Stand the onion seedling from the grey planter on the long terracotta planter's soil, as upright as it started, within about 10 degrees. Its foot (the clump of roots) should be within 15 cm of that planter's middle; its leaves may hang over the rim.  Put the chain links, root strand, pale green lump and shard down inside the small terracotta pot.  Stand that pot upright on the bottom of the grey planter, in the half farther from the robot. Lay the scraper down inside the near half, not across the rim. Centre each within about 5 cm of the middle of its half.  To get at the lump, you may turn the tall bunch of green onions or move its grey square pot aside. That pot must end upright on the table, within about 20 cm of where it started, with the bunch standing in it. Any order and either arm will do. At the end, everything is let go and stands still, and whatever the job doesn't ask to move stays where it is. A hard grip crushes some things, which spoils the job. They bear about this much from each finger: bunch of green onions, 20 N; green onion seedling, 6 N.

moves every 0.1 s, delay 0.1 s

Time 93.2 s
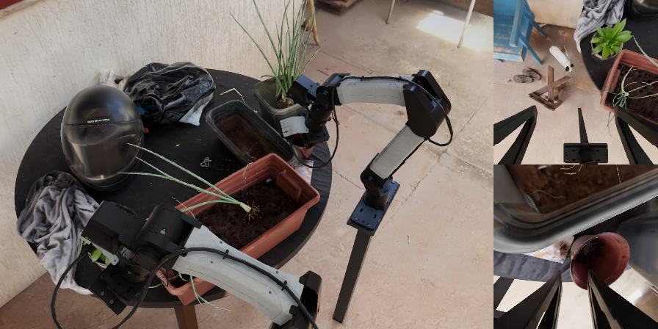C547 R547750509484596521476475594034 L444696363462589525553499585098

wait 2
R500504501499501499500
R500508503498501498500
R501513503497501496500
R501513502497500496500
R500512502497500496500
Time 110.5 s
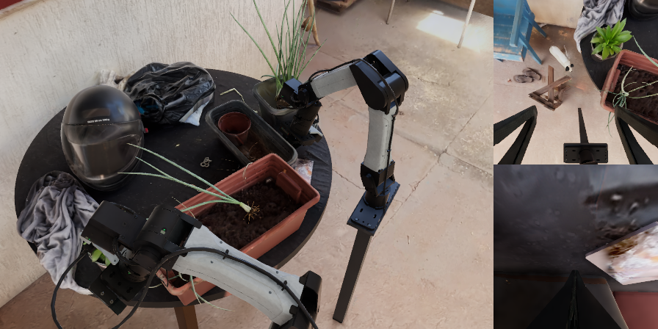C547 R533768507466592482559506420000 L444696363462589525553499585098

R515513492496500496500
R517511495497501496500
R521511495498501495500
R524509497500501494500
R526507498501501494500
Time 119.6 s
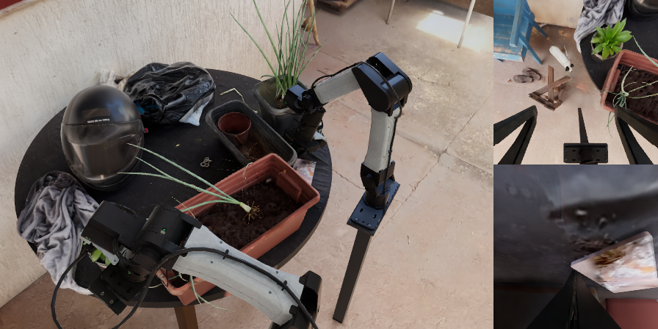C547 R538771504470594484560505420000 L444696363462589525553499585098

R528505496504501490500
R526504496503500491500
R526504495503500491500
R525504495502500491500
R526505494502501491500
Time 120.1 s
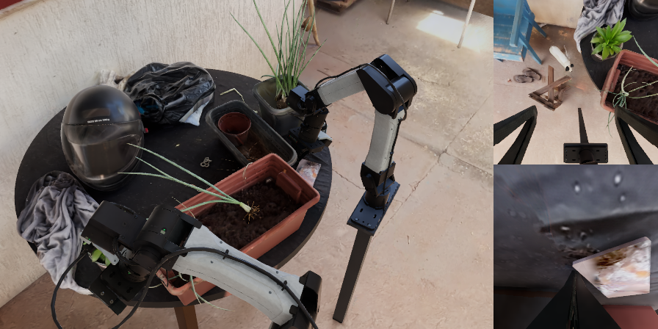C547 R542771503474596488560506420000 L444696363462589525553499585098

R522504495501501492500
R520504495500501493500
R518504495500501494500
R517504495500501494500
R517504495500501494500
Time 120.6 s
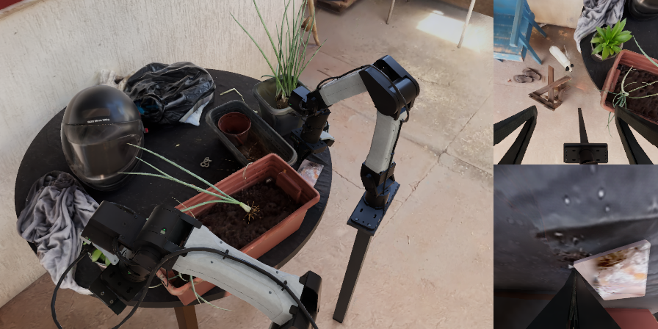C547 R543771503476596489560506420000 L444696363462589525553499585098

R516504495499501494500
R516504495499501494500
R516504495499501494500
R516504496499501494500
R516504496499501494500
R516504496499501494500
R516504496499501494500
R516504496499501494500
R520504495500500494500
R523504494500499493500
R527504493500499493500
R529504492500499493500
R530504492500499493500
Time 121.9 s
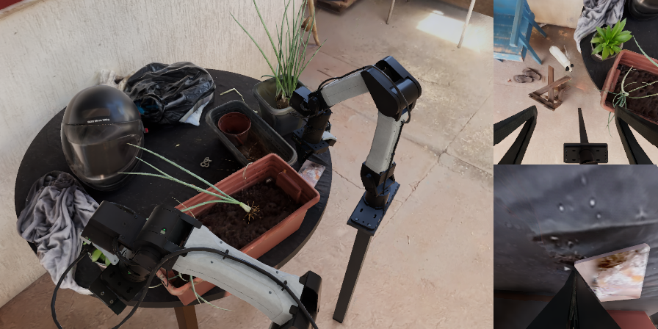C547 R545771503477597490562506422000 L444696363462589525553499585098

R529504492500498494500
R529504492500498494500
R529504491500498494500
R524504492499499494500
R520504493499500494500
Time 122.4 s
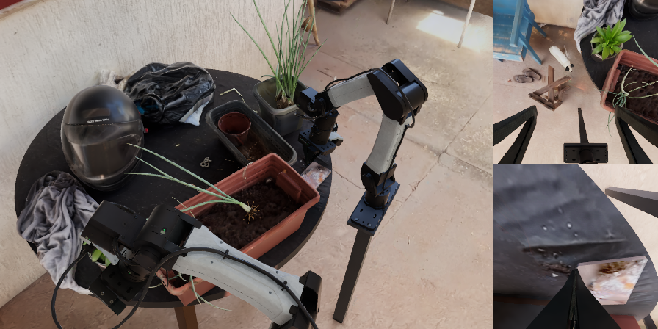C547 R551771502479597491564507424000 L444696363462589525553499585098

R512502494499500495500
R507500496498501495500
R505495496499501495500
R501490498499502496500
R500487496499500498540
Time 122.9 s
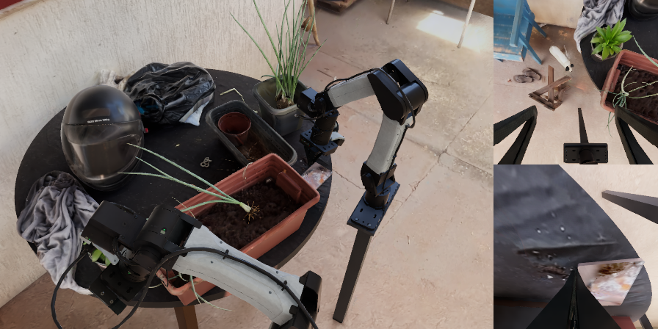C547 R553771500485598490565502424000 L444696363462589525553499585098

R498484496500498501540
R497483494501495503540
R496484492502494505540
R496484492503493506534
R497486492502494506514
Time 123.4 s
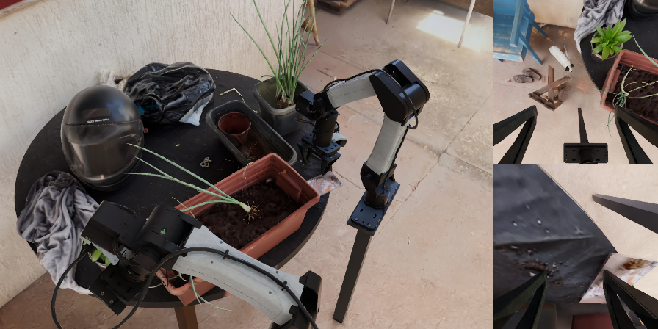C547 R555769496489599487569499428082 L444696363462589525553499585098

R500489491501494505500
R500490491500495505500
R499490490500495505500
R499490490501495505500
R499490489500495505500
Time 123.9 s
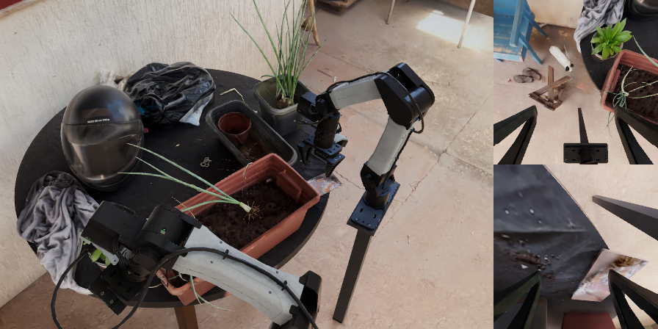C547 R556769493489599487574499433084 L444696363462589525553499585098

R498490491500496505500
R497491495500497505500
R496491496500498505500
R496491497500499505500
R496491497500500505500
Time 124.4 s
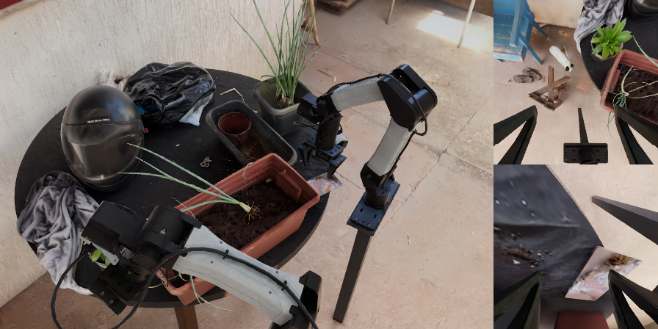C547 R557768492490599486576499435084 L444696363462589525553499585098

R496491497500500505500
R496493497500500505500
R497496497499500503500
R498498498
hold
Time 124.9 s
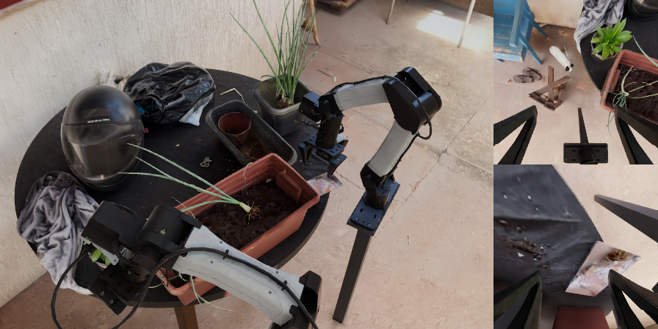C547 R556766492487598487576502435084 L444696363462589525553499585098

hold
hold
hold
hold
R501499500501502500505
R501500498501503501505
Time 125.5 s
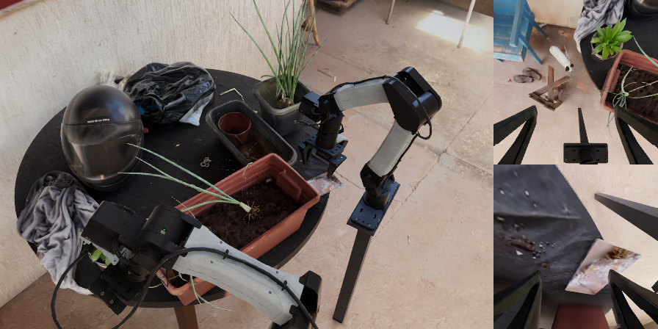C547 R556766491486598486576502435086 L444696363462589525553499585098

R502500494502507501500
R504501491502511501500
R504501487502516502500
R504501486502519502500
R502501490501516501500
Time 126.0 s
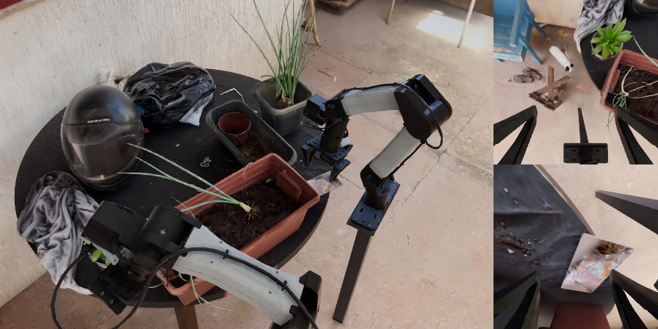C547 R558766487482598490570505429088 L444696363462589525553499585098

R502501492501516501500
R502502493501515501500
R502502493502514501500
R501502495501513500500
R502502495501513500500
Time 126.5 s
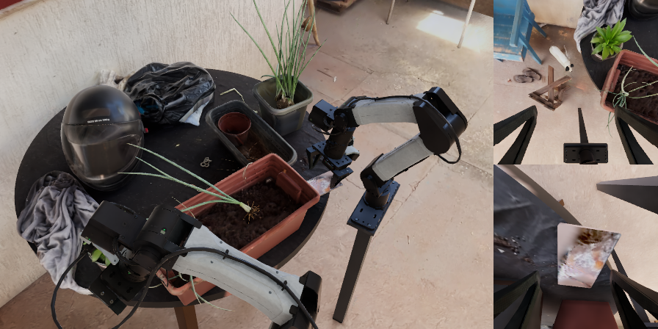C547 R558765482478597494558508419088 L444696363462589525553499585098

R504503496502513500500
R504503497503511499500
R503503500502509498500
R503503502501506498500
R503503503501504498500
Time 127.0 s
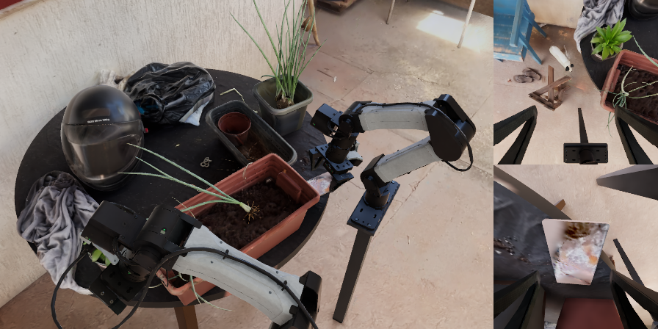C547 R558765480475597497549510414088 L444696363462589525553499585098

R503503503502503498500
R503503503502503498500
R503503503502503498500
R502502503
R500501502
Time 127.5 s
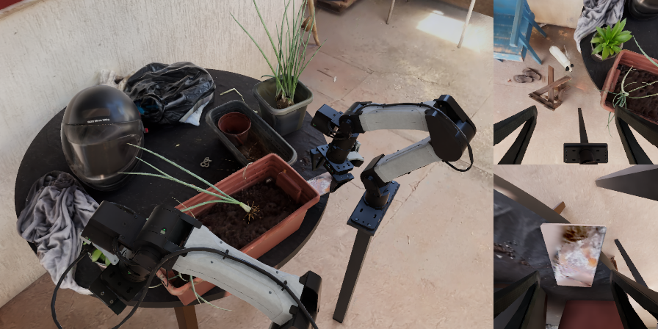C547 R559766481477597498547510412088 L444696363462589525553499585098

hold
hold
hold
hold
R496504498498499499500
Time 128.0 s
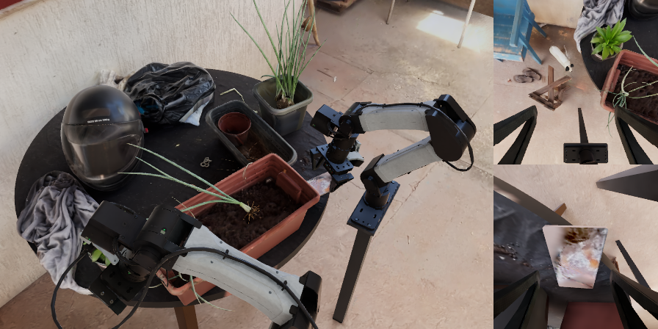C547 R558766481477597500547511412088 L444696363462589525553499585098

R492507497496498499500
R491511495495497498500
R490512494493497498500
R492513493493497498500
R494513493493497499500
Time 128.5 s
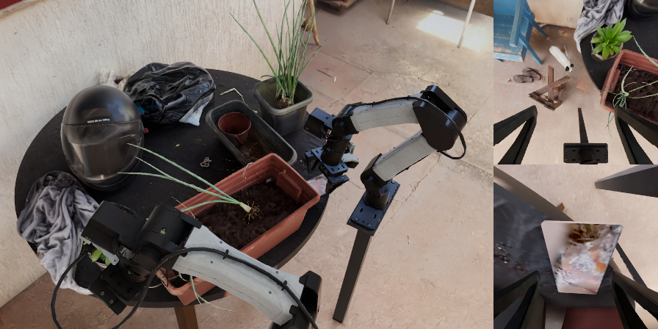C547 R556771481481598496550506414088 L444696363462589525553499585098

R496508494494497500500
R498507494495497500500
R500500500500500500500
R500500500
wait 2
R500501499498499500500
R501502497497499499500
R501503497496499499500
R501504497496499499500
R500504497496499500500
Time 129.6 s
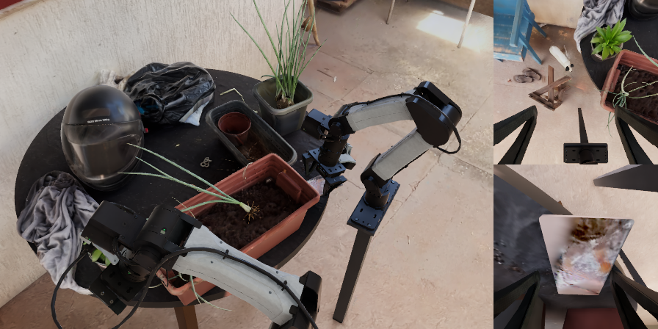C547 R554771481480598494550505414088 L444696363462589525553499585098

R501505497497499500500
R501505496497499500500
R501505496497499500500
R501505497497499500500
R502505497
R502505497497499499476
R501505497497499499476
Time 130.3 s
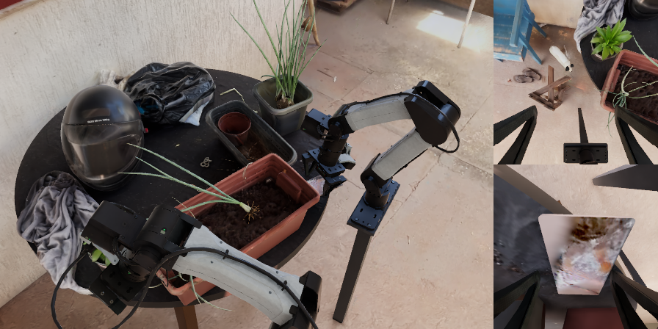C547 R554771480479597492550503414076 L444696363462589525553499585098

R501504499499499500488
R501504502
R502504502
R502505502
R502500502502499501500
R502496502503499502500
R501490502504499504500
R500485502505499506500
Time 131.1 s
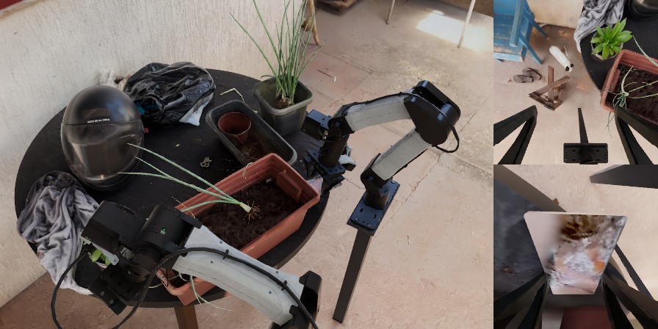C547 R554770479479597491550503414066 L444696363462589525553499585098

R500479502505499507500
R500476501505499507500
R498465502505499507500
R495454504506499509500
R491442508508499511500
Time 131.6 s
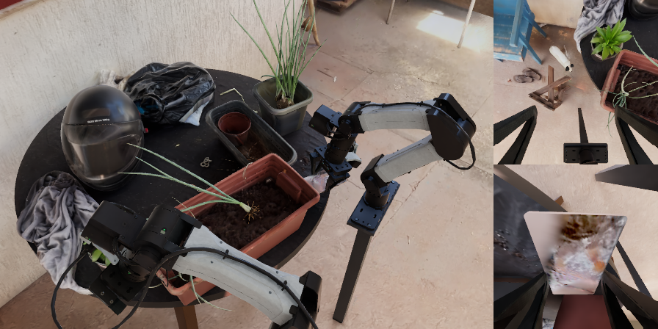C547 R557762478473596495550510414066 L444696363462589525553499585098

R490436508509499512500
R491441507508499511500
R493448506507499509500
R495466505504499506500
R495479505503499505500
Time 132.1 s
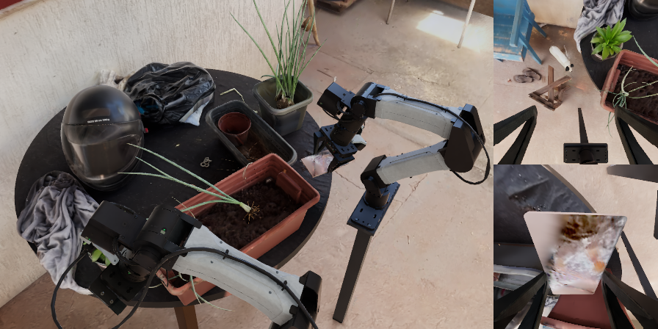C547 R555743479464593502548520415066 L444696363462589525553499585098

R497487503502499504500
R497488502502499503500
R497488502502499503500
R497488502502499503500
R497490502502499503500
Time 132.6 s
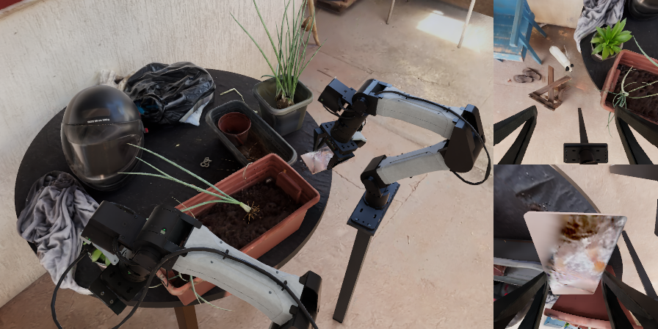C547 R554741480463593503548522415066 L444696363462589525553499585098

R499494501
R500497500
hold
hold
hold
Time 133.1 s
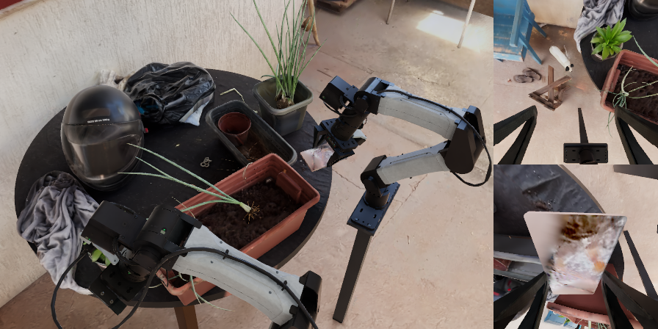C547 R554740480462592504549524416066 L444696363462589525553499585098

hold
R495498504501498500500
R490496507501496500500
R479493514503493499500
R470493519503489498500
R464494522504486498500
R463495522506483498500
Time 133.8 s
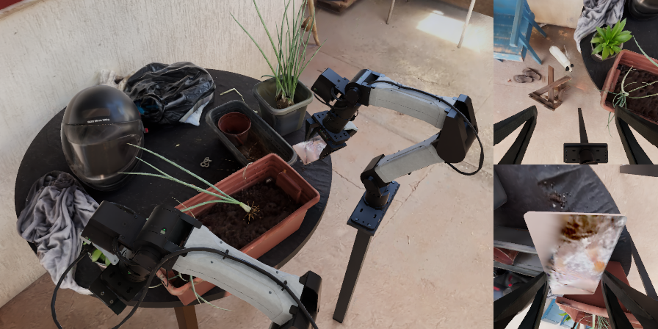C547 R546737486463593503556525421066 L444696363462589525553499585098

R472498516505485498500
R471498514506482498500
R469500515507478497500
R463502517509475497500
R463504517510473496500
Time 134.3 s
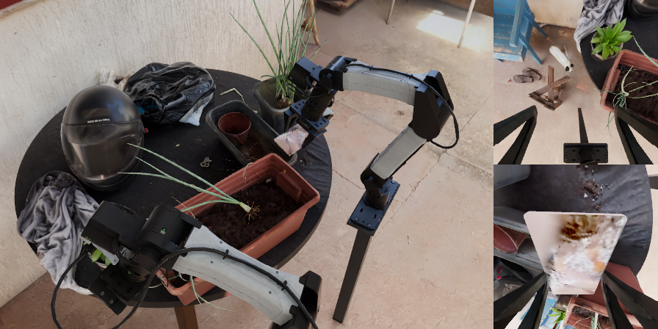C547 R535735493465593501570528434066 L444696363462589525553499585098

R468505513511473496500
R471505510511472496500
R479505506511472496500
R484506504511472496500
R488507502511473495500
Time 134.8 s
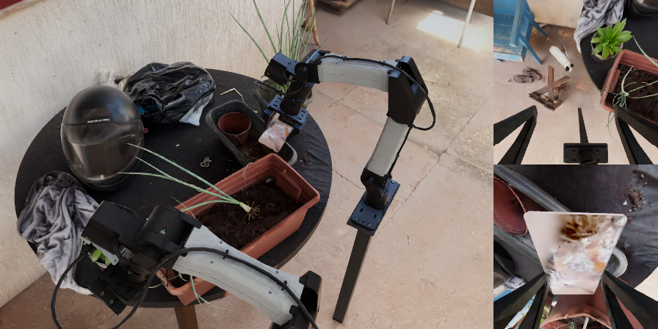C547 R523736499467594501589531468066 L444696363462589525553499585098

R489507500511473495500
R490508499511472494500
R492508498510472494500
R493509497510472494500
R493509496511473494500
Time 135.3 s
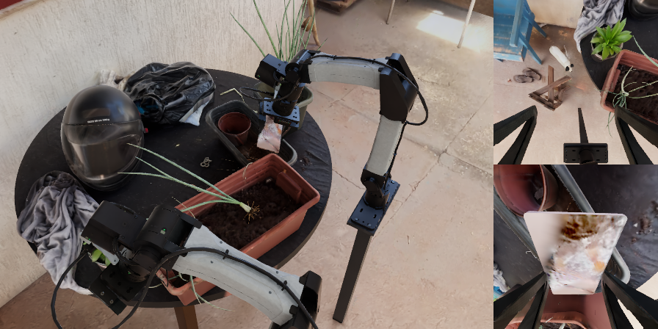C547 R520737499470595502595530499066 L444696363462589525553499585098

R493509496511473494500
R494510497511473494500
R494511498511473494500
R495511498511472494500
R494511498510473495500
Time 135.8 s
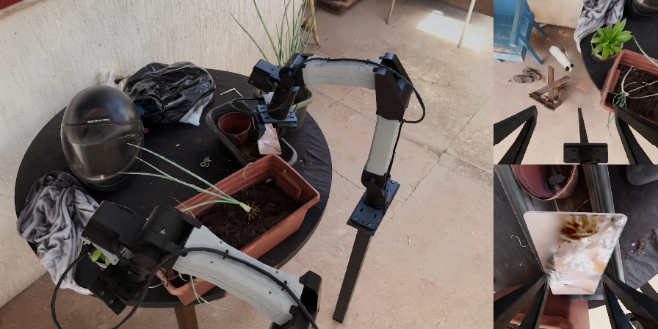C547 R519739498474597504590523536066 L444696363462589525553499585098

R494511499510474495500
R493521498506481493500
R492531497502487490500
R494540497499493488500
R496541498498496489500
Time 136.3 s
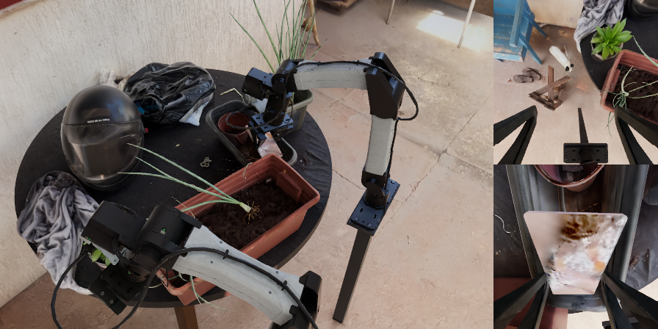C547 R517745498481598503582514556066 L444696363462589525553499585098

R497528499500498493500
R499526499500498493500
R500527498499498493500
R500530497499499492500
R501525497499499493500
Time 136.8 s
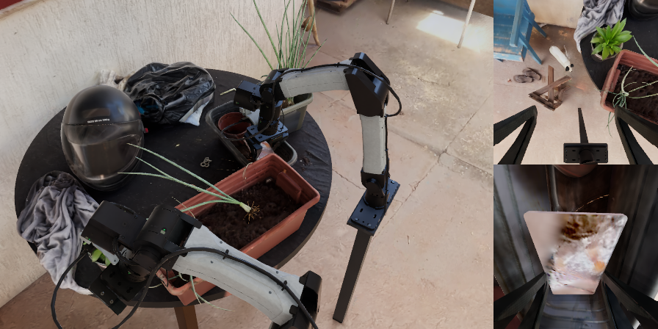C547 R517755498490600500582508557066 L444696363462589525553499585098

R501521497500499494500
R500520497500499495500
R500519498500499495500
R501519497500499495500
R501518497500499495500
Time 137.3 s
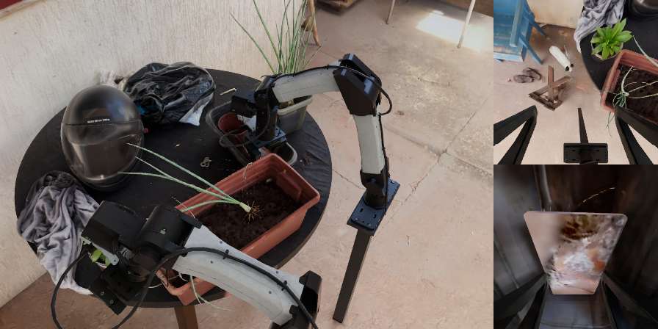C547 R517760498495600498582505557066 L444696363462589525553499585098

R500518498500499496500
R500517498500499496500
R500514497500499496509
R501511497500499497509
R500509497501499497505
